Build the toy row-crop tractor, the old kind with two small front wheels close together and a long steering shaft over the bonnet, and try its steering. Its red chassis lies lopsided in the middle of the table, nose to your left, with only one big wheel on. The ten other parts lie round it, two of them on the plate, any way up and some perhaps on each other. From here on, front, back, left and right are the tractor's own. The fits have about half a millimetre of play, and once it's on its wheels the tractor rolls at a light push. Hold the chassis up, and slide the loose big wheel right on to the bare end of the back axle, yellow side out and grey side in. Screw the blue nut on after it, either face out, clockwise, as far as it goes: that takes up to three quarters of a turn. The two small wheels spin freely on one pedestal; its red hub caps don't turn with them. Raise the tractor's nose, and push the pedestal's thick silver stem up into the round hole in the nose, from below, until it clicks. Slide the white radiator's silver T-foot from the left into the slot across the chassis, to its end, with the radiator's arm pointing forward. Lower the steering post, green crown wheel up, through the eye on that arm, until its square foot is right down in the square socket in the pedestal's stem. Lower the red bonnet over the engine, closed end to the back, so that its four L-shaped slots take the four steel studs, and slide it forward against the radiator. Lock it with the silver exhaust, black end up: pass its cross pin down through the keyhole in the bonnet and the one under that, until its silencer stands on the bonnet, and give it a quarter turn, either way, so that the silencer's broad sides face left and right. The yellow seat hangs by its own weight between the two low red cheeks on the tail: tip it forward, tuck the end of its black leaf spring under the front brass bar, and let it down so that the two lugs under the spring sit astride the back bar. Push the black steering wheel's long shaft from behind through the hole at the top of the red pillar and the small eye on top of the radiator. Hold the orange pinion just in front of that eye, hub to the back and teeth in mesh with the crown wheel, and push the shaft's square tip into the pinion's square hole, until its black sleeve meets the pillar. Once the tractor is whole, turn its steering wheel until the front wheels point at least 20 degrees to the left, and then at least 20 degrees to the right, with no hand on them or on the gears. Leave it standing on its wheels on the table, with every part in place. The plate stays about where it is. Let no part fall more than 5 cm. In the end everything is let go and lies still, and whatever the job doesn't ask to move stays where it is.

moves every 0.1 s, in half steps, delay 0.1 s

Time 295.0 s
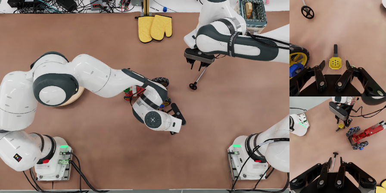C569 R563702364501598479406508534035e627591287 L538758307534592517544500410080e426628315

hold
hold
hold
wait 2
L501500497500502500460
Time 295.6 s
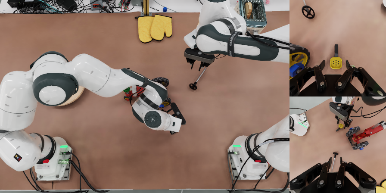C569 R564702364501598479406508534035e627591287 L537758307534592517544500410080e426628315

L501500497500502500460
L501500497500502500460
L501500497500502500460
L502500499500502500460
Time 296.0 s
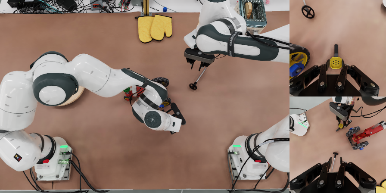C569 R564702364501598479406508534035e627591287 L537758307534592517544500410047e426628315

L502502499500502500460
L502500499500502500460
L502500499500502500460
hold
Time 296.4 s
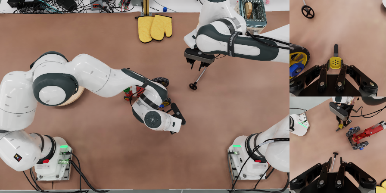C569 R564702364501598479406508534035e627591287 L537758307534592517544500410044e426628315

hold
hold
hold
hold
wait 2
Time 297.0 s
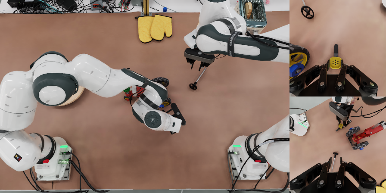C569 R564702364501598479406508534035e627591286 L537758307534592517544500410044e425628315

hold
R505492488 L503492501
R510484476501498502500 L503484501
R525464445505494504500 L502456508498494496490
R538446415508488507500 L500432516497488495490
R555432375515476507464 L495402532486464492490
R568428344522464506464 L488382545478444489490
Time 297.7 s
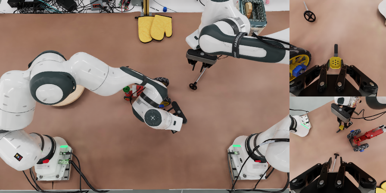C569 R565698359500598479405507531034e632590282 L539752308536592516546497411044e423626316

R563442336532448505466 L482380560467418486490
R557462337540436506482 L477388567458398482490
R535492360548424504500 L477406567451386481490e448436471
R516516384551416502500 L481418565446382480490e457446471
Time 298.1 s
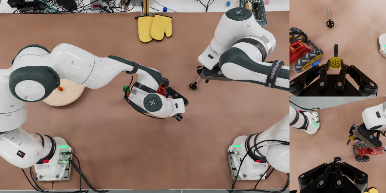C569 R571688337503600491400503506000e652591264 L539735317537592515576479438044e415617315

R492540415553410496500 L486428562444380481490
R475556438553410492500 L490434565444378481490
R453568460551410486500 L494442567442378482490
R437574473550410479500 L496446568441378480490
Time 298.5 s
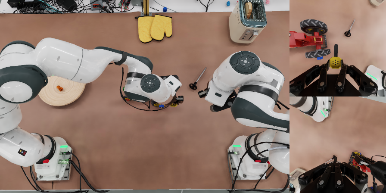C569 R569692324504599516408510462000e666597253 L537724327537592511593462501044e409611312

R418580483549412473500 L497452570442378482490
R398588489547414470500 L500456571442378482490e492482481
R381596494542420468500 L502466574442378486490e501488481
R371602498536428466500 L505472575443378488490
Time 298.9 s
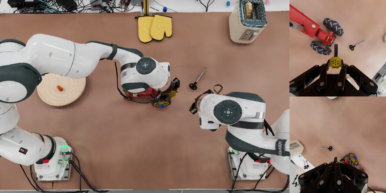C569 R558701321503590544436535432000e659594255 L535719337539592506569466565044e406609312

R368602501530442468500 L509488566446384489490
R365600503525450470500 L511502558447390490490
R362598502518458474500 L514514542457412492490
R366598505514464476500 L518522533464430492490e534512488
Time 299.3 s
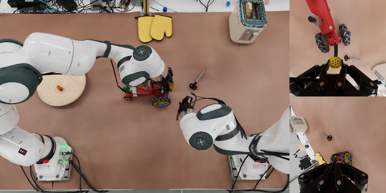C569 R541714322501579561468558425000e634590264 L534718347540591504519488597044e407609311

R371596509515472478500 L524518519475454491490e537510484
R372596513515476481500 L527514512485472493490
R368600517514480483500 L526506506493484495490
R365602519513482486500 L523498508495490496490
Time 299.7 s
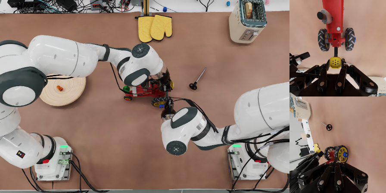C569 R524726325501573568488568427000e610594280 L534721349542591501498500600044e409609310

R372600524512484489500 L521498509498492496490
R382596530510488490500 L519498510498492496490e523502480
R410578531508490493500 L519500510498492496490e525502479
R434560529507490496500 L517498507
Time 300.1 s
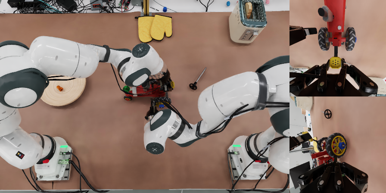C569 R508739330502569572498572431000e590606291 L535721350542591501494502600044e410609309

R459534518506492499500 L510496501
R477514508504492500500 L504496503
R485500497503492501500 L496498505
R488494491504492503500 L494500506
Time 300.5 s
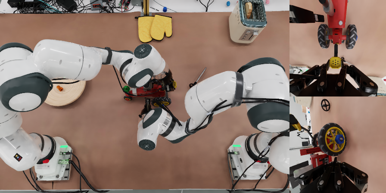C569 R503746335502568573499573432000e583614295 L537721350543590502493501600044e413610307

R489496488504492503500 L496500500
R491496487503492501500
R493496488503494501500 L498500496
R497498490 L498500496
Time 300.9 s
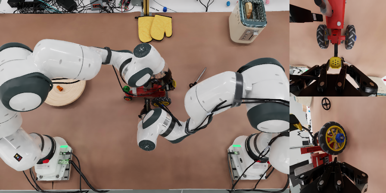C569 R502745335501567574500574433000e583614295 L537721350543590502493501600044e413610307

R499498494 L498500496
L498500496
R504500500
R504500500
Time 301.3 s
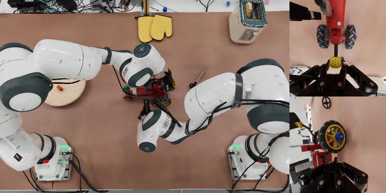C569 R501745334500567574502574433000e582614294 L537721350543590502493501600044e413610307

R506500499
R504500500
hold
hold
hold
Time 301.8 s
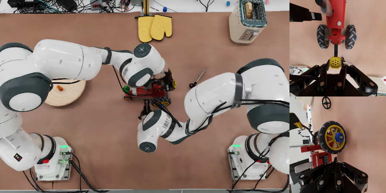C569 R501745334500567574502574433000e582614294 L537721350543590502493501600044e413610307

hold
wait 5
R511498499 L498506501
R521500500 L498512501
R522500499 L498516501
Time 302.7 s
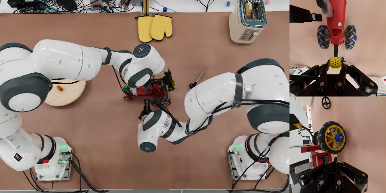C569 R502745334500567575501575433000e583613294 L536721350543590502494501600044e413609307

R520498498499498503500 L500516504
R513498500 L501514506e512504493
R511498499 L503510505e513504491
R506500499 L505508504
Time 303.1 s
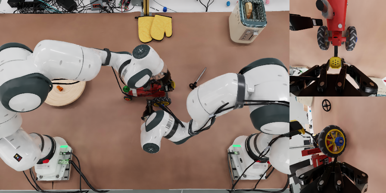C569 R505745334500566575501575434000e584612294 L535723350543590501493502600044e413609306

L507504501
L507500501
R502504499 L506500503
L505500504
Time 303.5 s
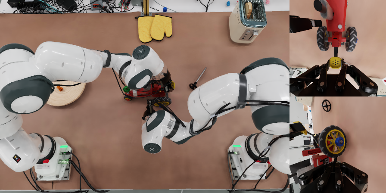C569 R505745334499566575501575434000e584612293 L536723350543590502493501600044e414610305

L505500504
L504500503
hold
hold
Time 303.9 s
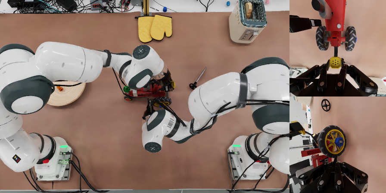C569 R505745334499567574501574433000e585611294 L536723350544590502493501600044e414610305

L502504499
L502504499
L502504499
L500504500
L500504500
hold
L503504501
L507504501
L507504501
L507504501
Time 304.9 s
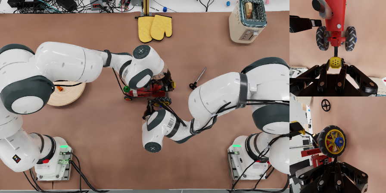C569 R505745334499567574501574433000e585611294 L536723350543590502493501600044e414610305

L505504502
L504504503
L504502503
hold
hold
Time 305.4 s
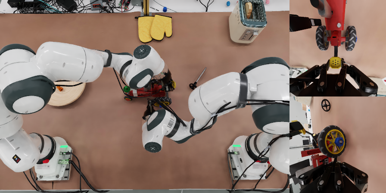C569 R505745334499567574501574433000e585611294 L537723350543590502493501600044e415610306

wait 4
L498500501500498500490
L500502500
L500502500
hold
hold
hold
L500502500
L500504500
L500506500
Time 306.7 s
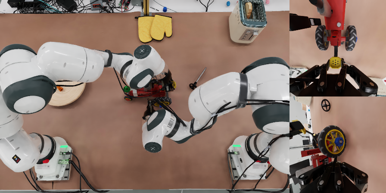C569 R505745334499567574501574433000e585611294 L537724350543590502493501600044e415610306

L500508500
L500508500
L501508502
L501506502
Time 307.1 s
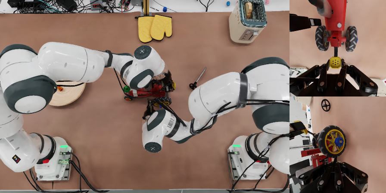C569 R505745334499567574501574433000e585611294 L537725350543590501493502600044e415611306

L501506502e509500491
L501506502e509500488
L503506501
L504502500
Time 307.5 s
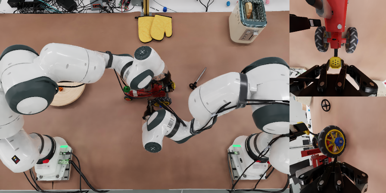C569 R505745334499567574501574433000e585611294 L536726350542591502492502600044e416611305

L504502500
L504504500
L504504500
L504504500
L504502500
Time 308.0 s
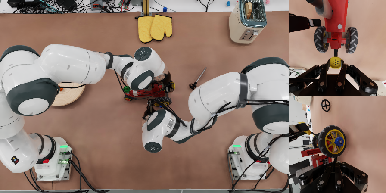C569 R506745334499567574501574433000e585611294 L536727350542591502491502600044e417611305

L504500500
hold
hold
hold
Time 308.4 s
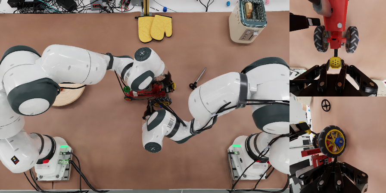C569 R506745334499567574501574433000e585611294 L537727350543590502492502600044e417612305

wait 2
L496500500
L491500500
L488500500
L486500499
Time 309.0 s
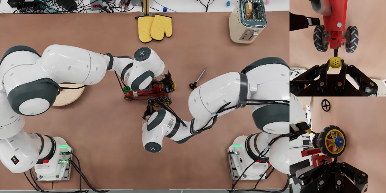C569 R506745334499567574501574433000e585611294 L537727350544590502493502600044e417612305

L483500498
L481500499
L479498500
L477496499
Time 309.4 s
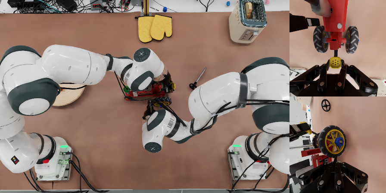C569 R506745334499567574501574433000e585611294 L537728350544590502493501600044e417612305

L477496499
L476494497
L476492497
L474494498
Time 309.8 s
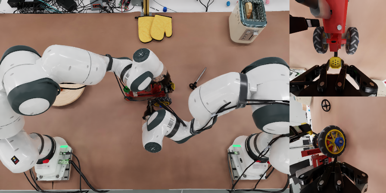C569 R506745334499567574501574433000e585611294 L536728350544590502492501600044e417612305

L474494498
L474494498
L474494498
L474494498
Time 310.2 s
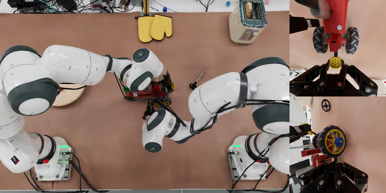C569 R506745334499567574501574433000e585611294 L536728350544590502492501600044e417611305

L474494498
L481494499
L485496497
L492498498
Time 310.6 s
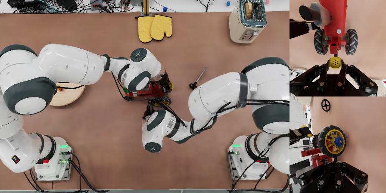C569 R505745333499567574501574433000e585611294 L533728350544590502492501600044e415610305

L504494498
L510494497
L511494499
L511496499
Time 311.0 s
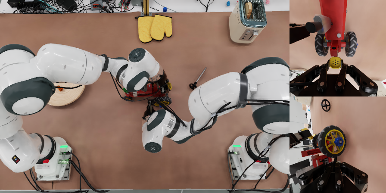C569 R505745333499567574501574433000e585611294 L531728350543590502492501600044e414609305

L511496499
L511496499
L509496500
L509496500
L510498501
L508498502
L508498502
